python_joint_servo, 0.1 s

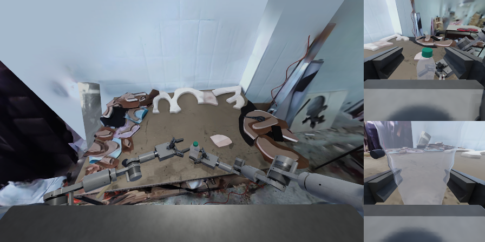R joints 127 -89 -129 -2 -10 -58 33, 583 -90 66, 53 83 -20, 84 -54 0, 73. L joints 74 88 -42 -73 -12 -3 -5, 543 -30 258, 45 -87 -20, -89 -46 0, 72. Torso joints 362. Base. Camera 106 2 950, 69 -1 -73, 0 -100 0
right.servo_j([2.216, -1.548, -2.253, -0.029, -0.174, -1.016, 0.568])
right.gripper.move(0.073)
left.servo_j([1.294, 1.543, -0.738, -1.281, -0.203, -0.046, -0.089])
left.gripper.move(0.072)
torso.move(0.362)
base.move(0.000, 0.000, 0.000)

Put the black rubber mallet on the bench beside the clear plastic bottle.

right.servo_j([2.132, -1.477, -2.241, -0.238, -0.198, -0.909, 0.593])
right.gripper.move(0.074)
left.gripper.move(0.074)
